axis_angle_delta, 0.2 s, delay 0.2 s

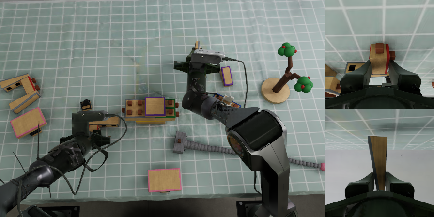R 515 -141 93, 95 -12 -28, 12 99 -2, 19. L 258 203 32, 49 -1 -87, 1 100 0, 31. Camera 3 -12 856, 38 -1 -93, -3 -100 0

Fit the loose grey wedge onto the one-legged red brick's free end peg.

right position: -0.6 -3.8 -0.3; rotation: -0.16 -0.14 -0.98 16.3; gripper: 0.0
left position: -0.1 0.1 -0.2; rotation: 0.27 0.96 0.12 0.7; gripper: 0.0
